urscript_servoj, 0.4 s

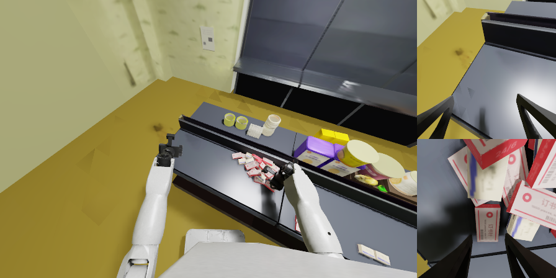R joints 7 -17 -1 90 66 -40 83, 417 -347 49, -3 4 -100, 75 -66 -5, 46. L joints -5 9 1 -96 0 40 1, 605 294 178, 79 7 -61, -1 -99 -14, 89. Torso joints -135. Base. Camera 158 60 896, 58 1 -82, 2 -100 0
servoj([0.1220, -0.3042, -0.0253, 1.5699, 1.1592, -0.6951, 1.4572]) # right
rq_move(126) # right
servoj([-0.0828, 0.1508, 0.0108, -1.6831, -0.0011, 0.6942, 0.0165]) # left
rq_move(3) # left
set_torso([-0.135])
set_base([0.000, 0.000, 0.0000])

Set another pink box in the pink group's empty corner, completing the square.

servoj([0.1195, -0.2991, -0.0246, 1.5560, 1.1591, -0.6909, 1.4494]) # right
rq_move(125) # right
set_base([0.000, 0.000, -0.0002])
